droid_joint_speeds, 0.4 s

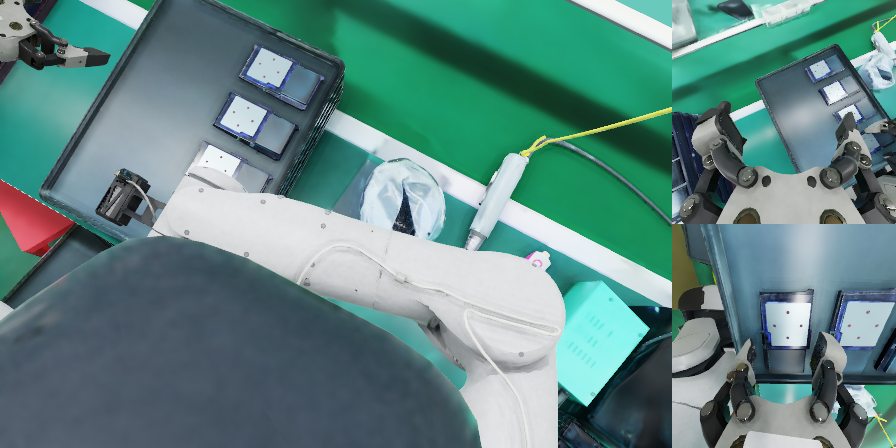R joints -5 -105 -9 -87 -12 12 69, 202 229 151, -2 30 -95, 100 4 -1, 78. L joints 101 -53 -144 -119 11 -33 -80, 356 444 320, 74 -33 -59, -40 -92 1, 121. Camera 192 -13 933, 15 8 -99, 49 -87 0

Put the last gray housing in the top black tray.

[0.33, 0.35, 0.40, -0.47, 0.23, 0.05, 0.35, 0.00, 0.00, 0.00, 0.00, 0.00, 0.00, 0.00, 0.00, 0.00]
